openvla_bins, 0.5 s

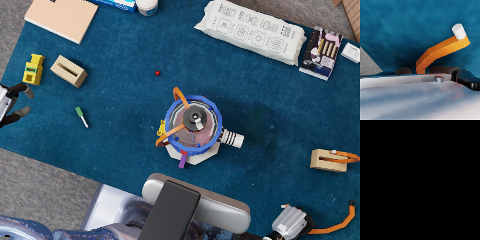R 375 338 1314, 45 36 82, 45 -88 15, 29, tips -23 81 133, -28 128 133, -29 84 76, -47 87 73, -63 88 64. L -388 -45 1075, 72 3 69, 29 -92 -26, 22, tips 32 86 132, 37 128 131, 36 85 76, 53 87 71, 71 91 66. Camera 1363, 0 -17 -99

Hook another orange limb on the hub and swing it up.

128 128 129 128 128 128 0 128 134 125 129 122 126 128 128 128 128 128 128 128 128 128 128 128 128 128 128 128 74 128 128 128 128 128 128 128 128 128 128 128 128 128 128 128
